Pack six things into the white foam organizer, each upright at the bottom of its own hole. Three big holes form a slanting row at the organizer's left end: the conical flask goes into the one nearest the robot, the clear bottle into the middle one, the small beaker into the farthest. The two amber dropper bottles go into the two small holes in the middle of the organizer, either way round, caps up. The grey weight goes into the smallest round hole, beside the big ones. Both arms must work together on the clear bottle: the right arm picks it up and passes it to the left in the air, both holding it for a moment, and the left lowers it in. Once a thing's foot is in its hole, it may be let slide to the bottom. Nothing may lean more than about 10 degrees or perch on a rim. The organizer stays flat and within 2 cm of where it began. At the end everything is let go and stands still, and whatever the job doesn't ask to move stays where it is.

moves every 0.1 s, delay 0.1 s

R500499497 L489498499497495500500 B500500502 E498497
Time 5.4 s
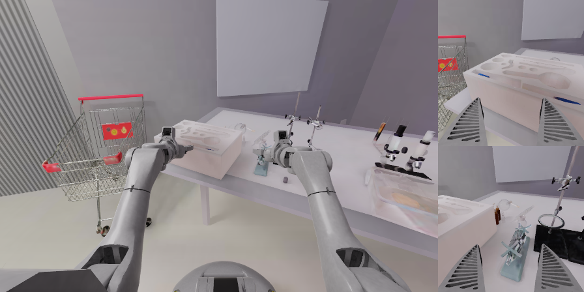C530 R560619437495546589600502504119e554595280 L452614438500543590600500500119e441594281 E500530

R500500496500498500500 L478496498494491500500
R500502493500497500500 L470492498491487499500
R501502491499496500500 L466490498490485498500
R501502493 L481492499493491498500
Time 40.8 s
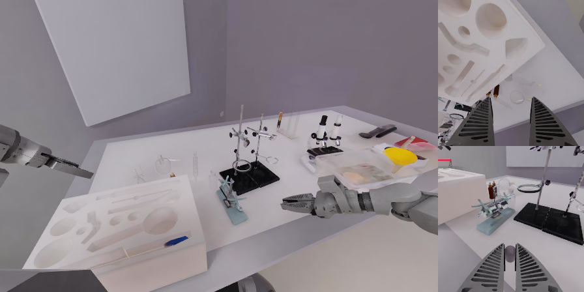C530 R563632374429553545553499585021e624562253 L388587367530579554413499550080e416462296 E500530

R498508492
R498503497
R499502498
R500501499
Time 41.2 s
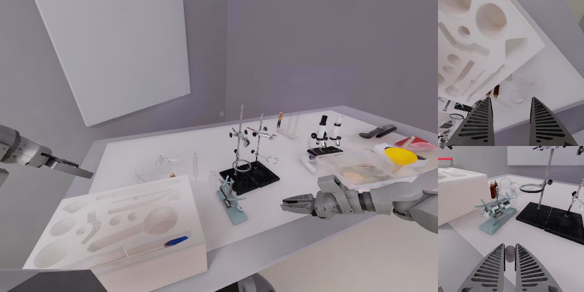C530 R563633373429554544553500585021e625562252 L388587367530579554413499550080e416462296 E500530

hold
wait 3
R483484494500498499500
R467469489499496498500
R457465483498495498500
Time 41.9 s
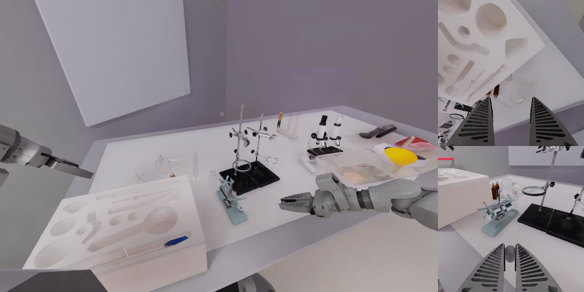C530 R558628372428555543551500586021e625561252 L388587367530579554413499550080e416462296 E500530

R456469482498495497500e501498499
R454470482498495497500e495509502
R451472479497495499500
R458474485499495499500
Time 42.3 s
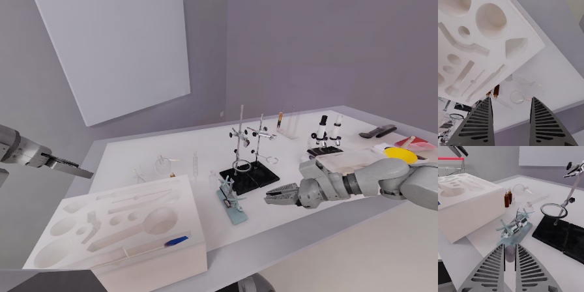C530 R540615365428559537545500589021e627558253 L388587367530579554413499550080e416462296 E500530

R465476491501496498500e492512513
R468479492500497498500e489516515
R477484496
R477486496500498500500
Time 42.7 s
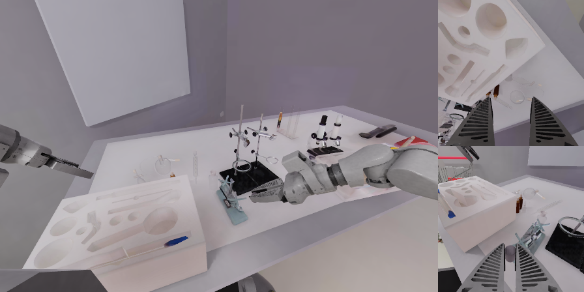C530 R527608361427561532541500591021e624561258 L388587367530579554413499550080e416462296 E500530

R471486493500497499500
R465482493501496499500
R477484498e490510517
R476486497501498499500e487511519
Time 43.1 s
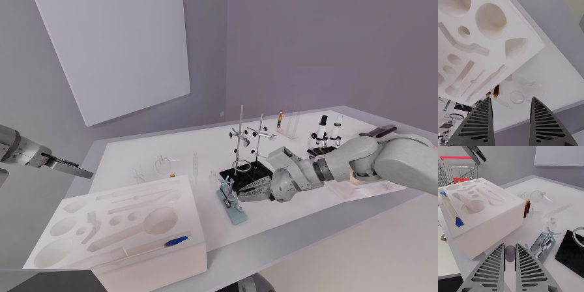C530 R516604358427562529537500593021e621564265 L388587367530579554413499550080e416462296 E500530

R469489493500498499500
R463486493500497499500
R475488497
R475488498501498500500
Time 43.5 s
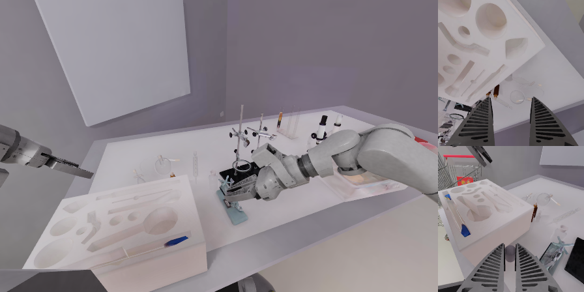C530 R505601355427564526534501594021e615569274 L388587367530579554413499550080e416462296 E500530

R469493494500497499500
R462491491500496499500
R474490496
R474492496501498500500e488497520
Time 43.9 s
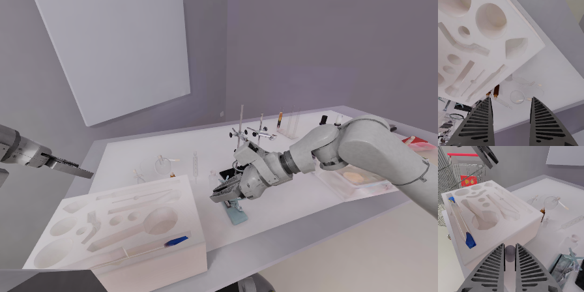C530 R494599352428565523531501595021e607572283 L388587367530579554413499550080e416462296 E500530

R468497493500497499500e484497524
R465494496501497499500
R476494499
R474496495500498499500
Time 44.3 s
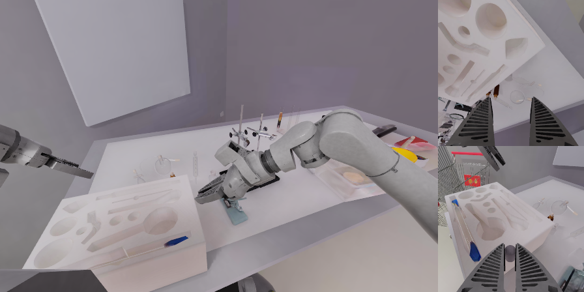C530 R482598350428566521528500596021e599572291 L388587367530579554413499550080e416462296 E500530

R468500493500497498500e479495522
R461498491500496499500e477493524
R476493502
R474495498501498500500
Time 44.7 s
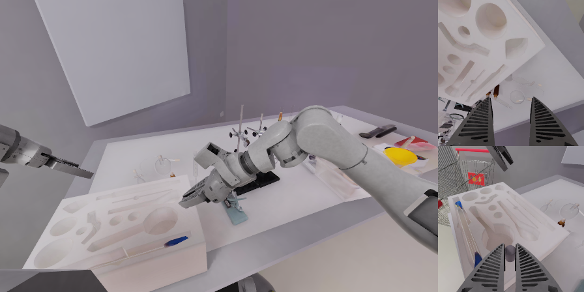C530 R471599347429568518524500597021e591572298 L388587367530579554413499550080e416462296 E500530

R469500493500498499500
R462499492500497499500e473492519
R473498494e488487517
R475493501501499500500
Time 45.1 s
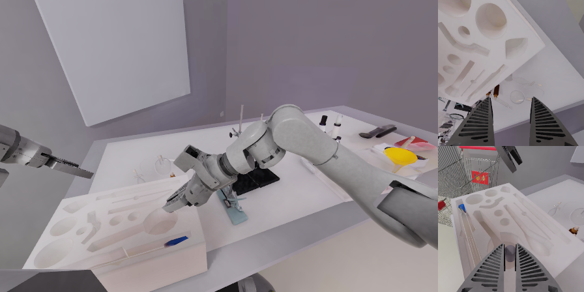C530 R459600344429569514521501598021e581571304 L388587367530579554413499550080e416462296 E500530

R468497497500498499500
R462499491499496499500e471489515
R474498495e487486513
R474494499501499500500
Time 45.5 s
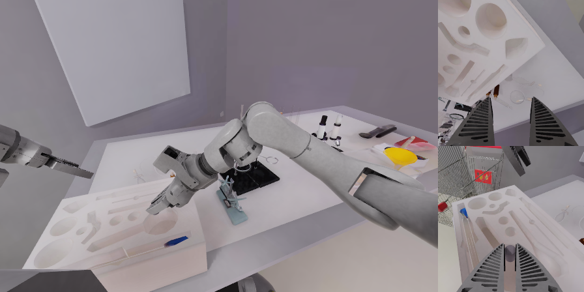C530 R448601342430571512517501598021e572567309 L388587367530579554413499550080e416462296 E500530

R468497497501498499500
R462499491500496499500e473484513
R474498495e487482512
R473493499501499500500
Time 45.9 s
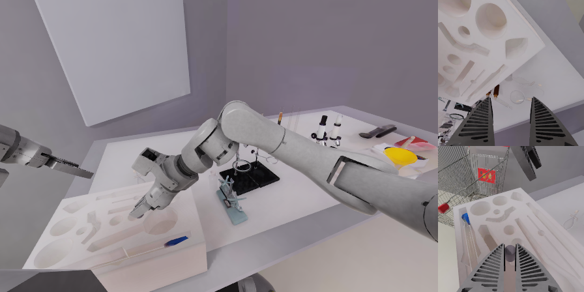C530 R437601339431572509514501599021e564563313 L388587367530579554413499550080e416462296 E500530

R467496497501498500500
R461498491500497500500e472480509
R473497494e485480510
R473494499501499500500
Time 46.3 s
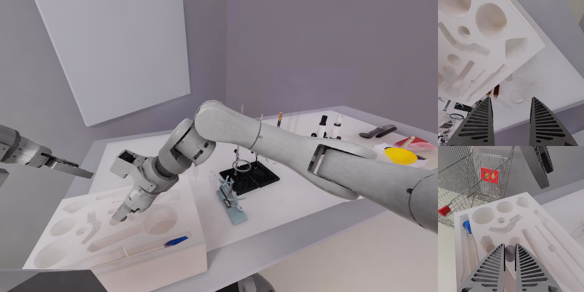C530 R425602336432573507511501599021e555557316 L388587367530579554413499550080e416462296 E500530

R467497497501498499500
R461497492500497499500
R473496494e479483503
R473497494500498500500e479482502
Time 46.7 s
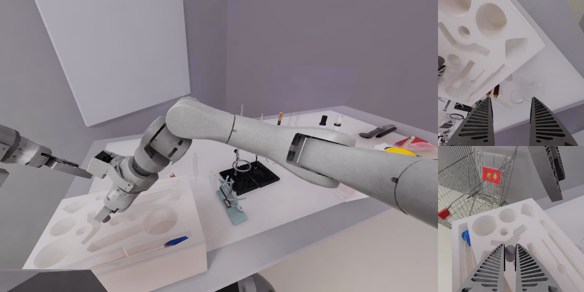C530 R414602335433574505508500600021e545551317 L388587367530579554413499550080e416462296 E500530

R469497498501498500500
R473496496501498500500
R477499495500498500500
R480501496
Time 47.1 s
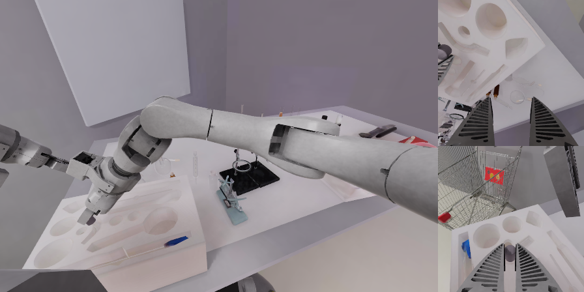C530 R404602333434575503505500600021e537546317 L388587367530579554413499550080e416462296 E500530

R481501497500499500500
R485501497e487490497
R490503498
R493503500
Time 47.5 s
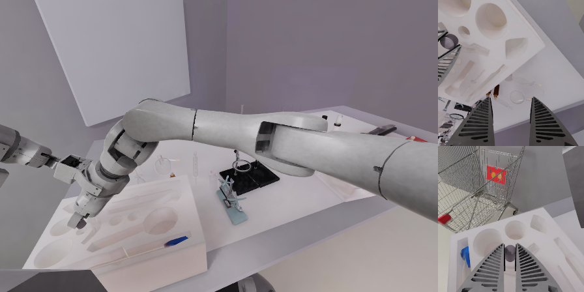C530 R398604332434575502504500600021e531544315 L388587367530579554413499550080e416462296 E500530

R495505500500499500500
R496505499
R496504500
R496504500
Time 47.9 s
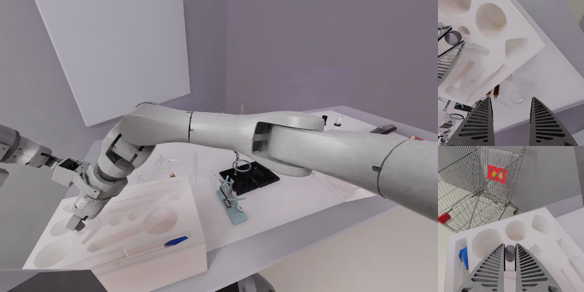C530 R397606331435576502503500600021e530543315 L388587367530579554413499550080e416462296 E500530

R497504500
R498503499
R498501499
hold
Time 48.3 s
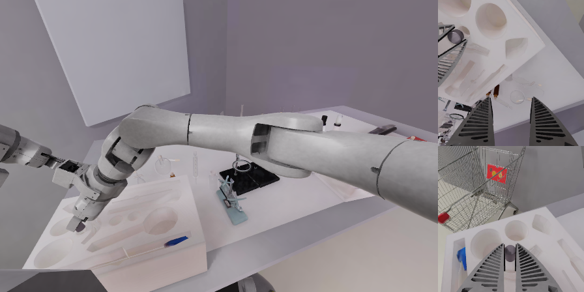C530 R396607332435576502503500600021e530544314 L388587367530579554413499550080e416462296 E500530

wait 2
R498501500
R497503500
R497504500
R498504500501501500500
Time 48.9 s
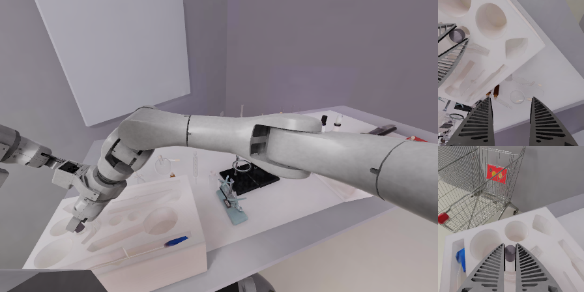C530 R396608332434575502503500600021e529544314 L388587367530579554413499550080e416462296 E500530

R499505500
R499505498
R499504498
R499503500
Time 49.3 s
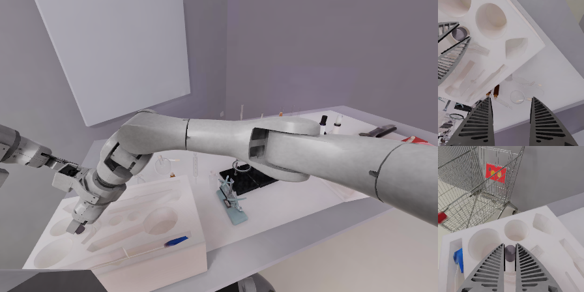C530 R395610332434576503504500600021e529545313 L388587367530579554413499550080e416462296 E500530

R498504501
R497503500
R498502500
R499502500
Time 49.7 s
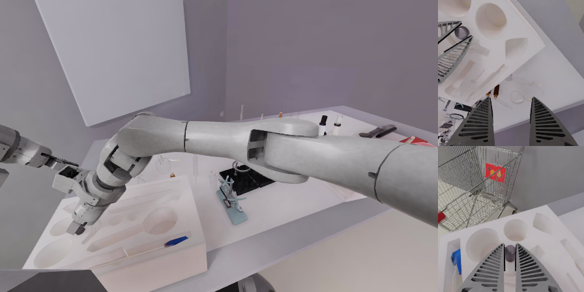C530 R395611332434575503504499600021e529546313 L388587367530579554413499550080e416462296 E500530

R500502500500500501500
R500501500500500502500
R500501500500500502500
R501501501500500502500
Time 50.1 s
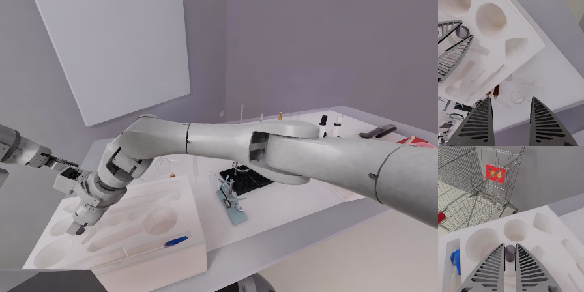C530 R394611332433575503504499600021e529546313 L388587367530579554413499550080e416462296 E500530

hold
hold
hold
hold
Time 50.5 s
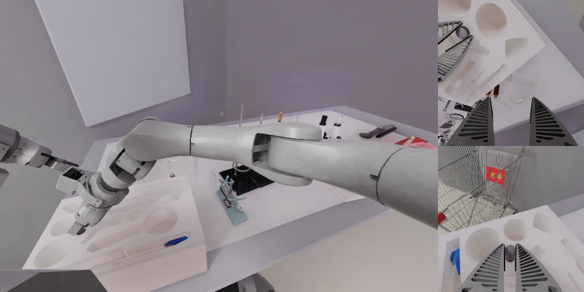C530 R395612332432574503504500600021e531547313 L388587367530579554413499550080e416462296 E500530

R500500500500500500517
R500500500500500500517
R500500500500500500511
hold
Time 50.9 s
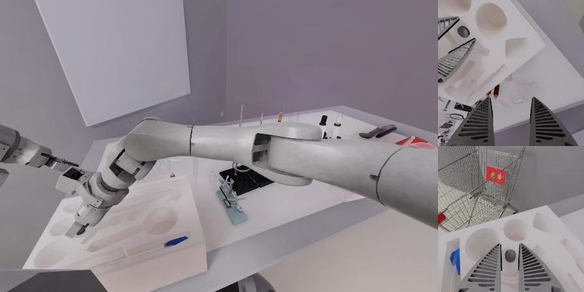C530 R395612332432574503504500600036e531547313 L388587367530579554413499550080e416462296 E500530

R504489500
R509479501
R519476509500501499500
R527480516500503497500
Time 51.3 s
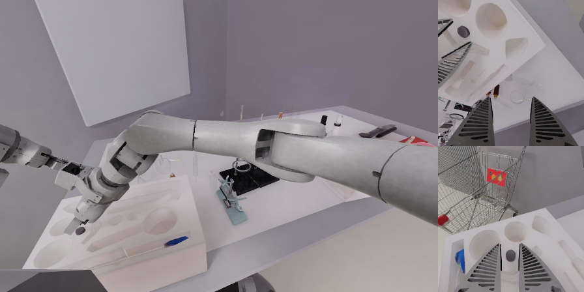C530 R397607332432573503504500600036e533546315 L388587367530579554413499550080e416462296 E500530

R529483519500504497500
R529490521500504497500
R530496525500504496500
R531498526500504495500
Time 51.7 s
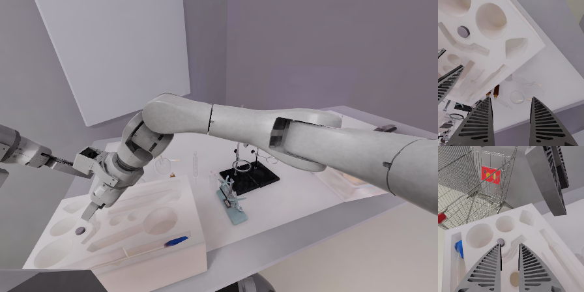C530 R407602340435576506509500600036e539543319 L388587367530579554413499550080e416462296 E500530

R520497517500503497500
R520497516500503497500
R525497520499504497500e514486508
R530496525499504496500e517483510
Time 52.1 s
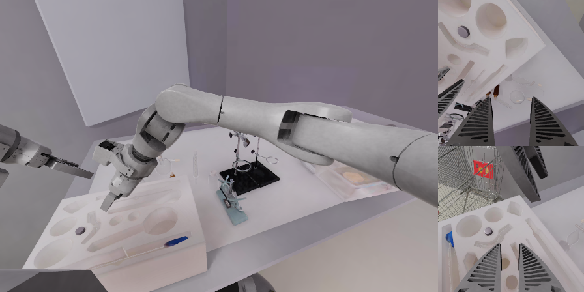C530 R416602347439579508514500599036e543541321 L388587367530579554413499550080e416462296 E500530

R520495521501503497500
R521496518500503497500
R526497521499504497500
R530496526499505496500
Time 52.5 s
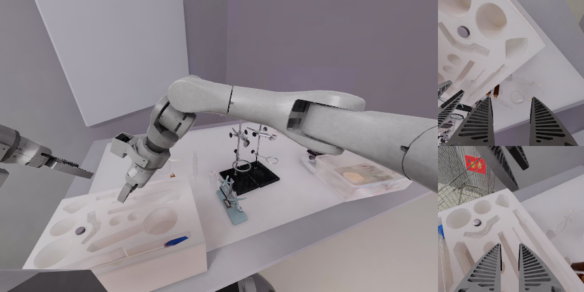C530 R426601355443581511518500598036e548536323 L388587367530579554413499550080e416462296 E500530

R521497517499504497500e512484506
R521497516499504498500e513484505
R524494525501506498500
R528495527500507498500
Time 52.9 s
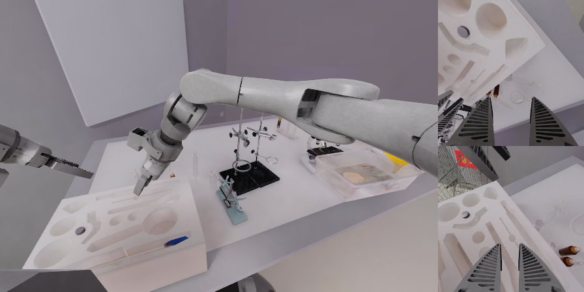C530 R435601363447584513524500597036e552532325 L388587367530579554413499550080e416462296 E500530

R520497516499505498500
R521497518499506498500
R526497521500507498500e515488503
R531498525500509498500e518486503
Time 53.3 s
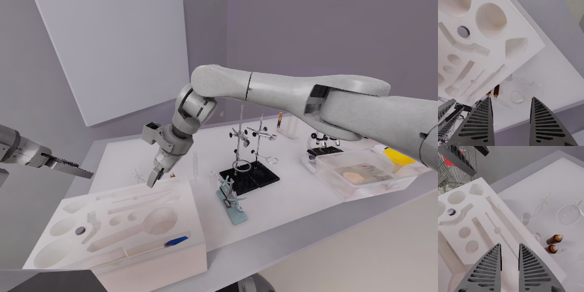C530 R444601370450585516532501595036e556530326 L388587367530579554413499550080e416462296 E500530

R519495520501506499500
R518496518500507500506
R524498521499509500506
R530499525499511499500
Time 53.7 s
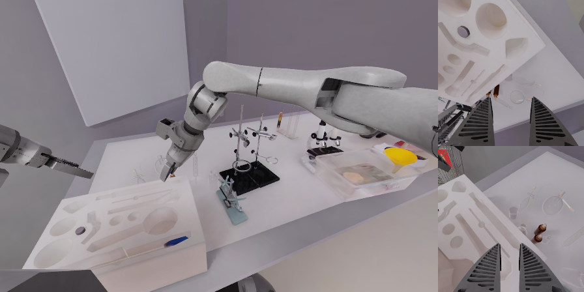C530 R453600378453586522542500591039e561528327 L388587367530579554413499550080e416462296 E500530

R521500516499508499500e511492501
R521500515500508500500e513493500
R524496523501511500500
R528497525500513500500
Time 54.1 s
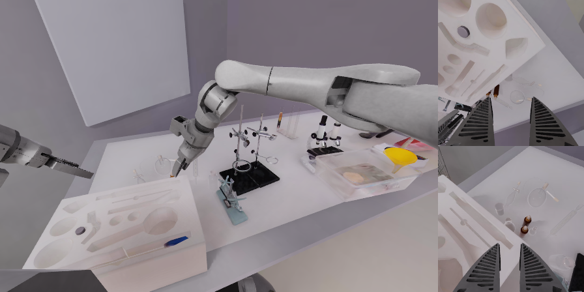C530 R463601386458587527553500584041e566527327 L388587367530579554413499550080e416462296 E500530

R517498515500508501500
R518500515500508501507
R523500519499511500507
R528500524500514500500
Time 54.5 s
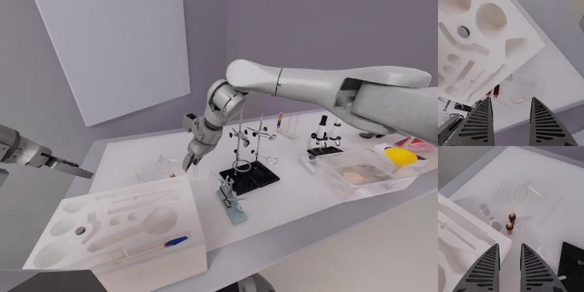C530 R472601393462587533565500576045e570528326 L388587367530579554413499550080e416462296 E500530

R516499515500509501500
R516500514500508501500
R522500518500510501500e508499499
R529501524500513501500
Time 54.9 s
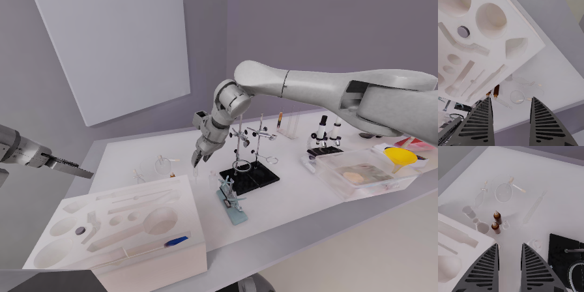C530 R481602401467586538575500566047e573529326 L388587367530579554413499550080e416462296 E500530

R519500516500509500500
R514507516500507500506
R515517519499507500506
R519522522499508500500
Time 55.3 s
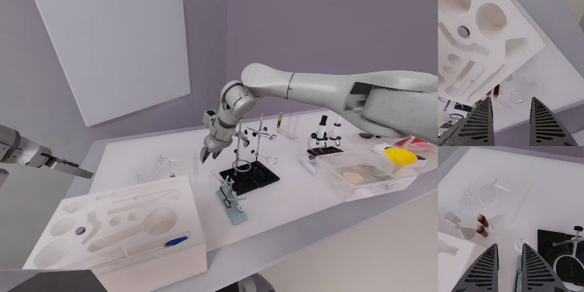C530 R489604408472586542583500556051e575530326 L388587367530579554413499550080e416462296 E500530

R510514512500505500500
R503517508
R501522508
R501523507499501501500
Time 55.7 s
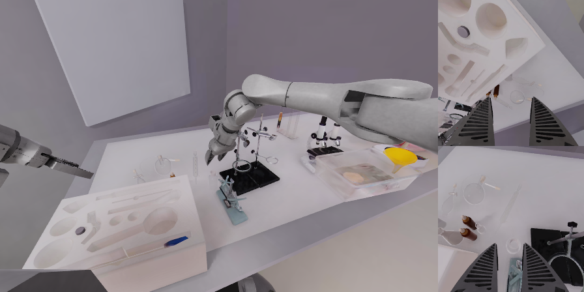C530 R493611415475586544586499551052e573533325 L388587367530579554413499550080e416462296 E500530

R499518505
R499515505
R499509502
R499507502
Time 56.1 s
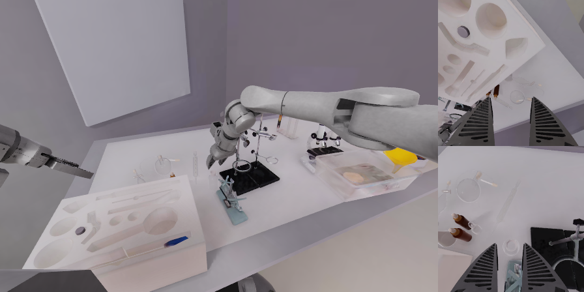C530 R494618417475586543586500550052e571536325 L388587367530579554413499550080e416462296 E500530

R499507502
R499507502
R498506501e495507498
R499506501e495507498
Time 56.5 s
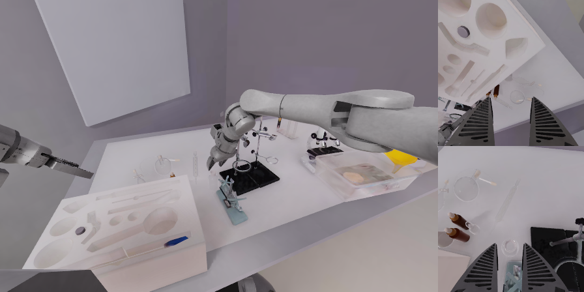C530 R494620419475586544586500550052e570537325 L388587367530579554413499550080e416462296 E500530

R499509498
R499507499
R499503499
R499501499
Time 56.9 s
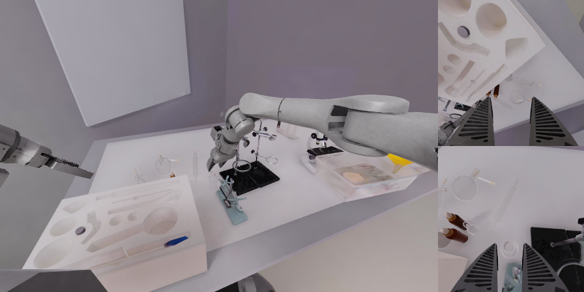C530 R494623419475586544587500550052e569539324 L388587367530579554413499550080e416462296 E500530

hold
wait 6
R499508501
R498515503
R496519504
